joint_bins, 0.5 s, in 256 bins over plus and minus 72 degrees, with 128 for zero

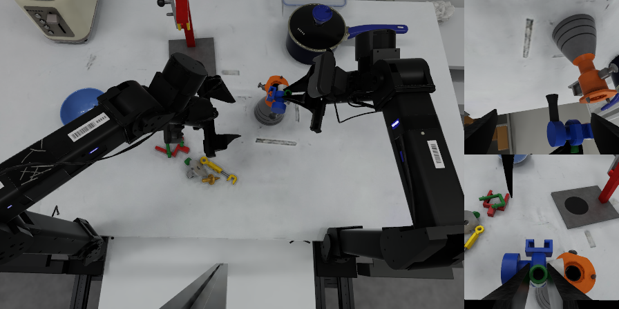R joints 5 83 84 -64 -46 -65, 314 -157 200, 23 76 -61, 97 -22 9, 16. L joints -43 90 80 -38 19 -144, 265 -40 181, 21 -67 -71, 98 11 18, 74. Camera -10 -33 769, 31 -1 -95, 1 -100 1

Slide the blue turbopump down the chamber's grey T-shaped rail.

120 128 118 139 138 139 0 128 128 128 128 128 128 218
